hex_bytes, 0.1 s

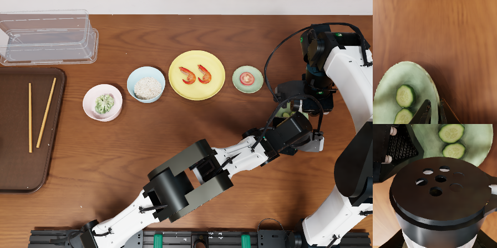R 346 667 286, 32 94 -10, 13 6 99, 37. L 324 764 251, 65 64 42, 1 54 -84, 7. Camera 790, 0 94 34, 100 0 0

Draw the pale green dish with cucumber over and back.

7078328688047FE80DFFF800800800800800800F3B
